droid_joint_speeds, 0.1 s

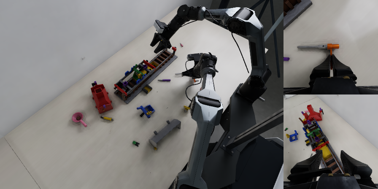R joints 0 129 -100 47 57 -78, 510 -171 127, 30 62 -72, 83 -54 -12, 57. L joints -64 153 -136 2 59 -22, 264 -227 23, 20 -27 -94, -70 -72 6, 5. Camera 103 413 797, 34 -40 -85, -76 -65 0

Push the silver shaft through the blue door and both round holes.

[0.00, 0.00, 0.00, 0.00, 0.00, 0.00, 0.43, 0.00, -0.51, 0.59, 0.00, -0.08, 0.00, 1.00]
